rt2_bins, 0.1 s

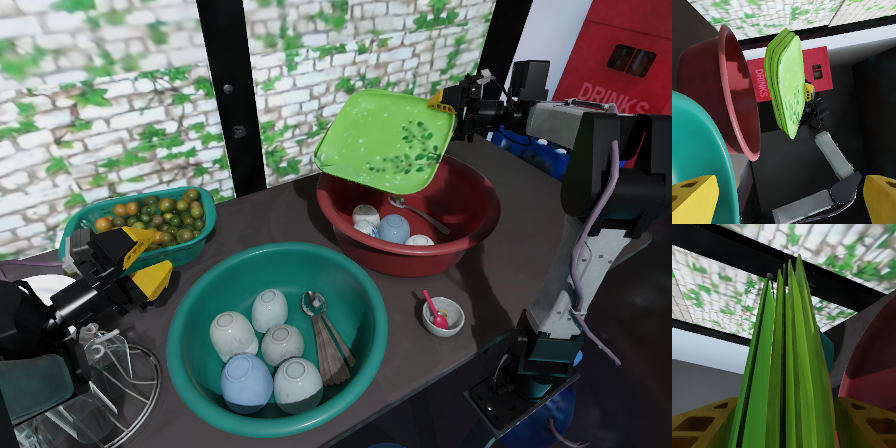R 444 -409 321, 73 68 -10, 18 -32 -93, 44. L 372 180 254, 34 -94 8, -16 2 99, 74. Camera -87 117 651, 65 -36 -67, -48 -88 0

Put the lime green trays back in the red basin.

0 127 117 129 123 124 123 255 128 128 128 128 128 128 52
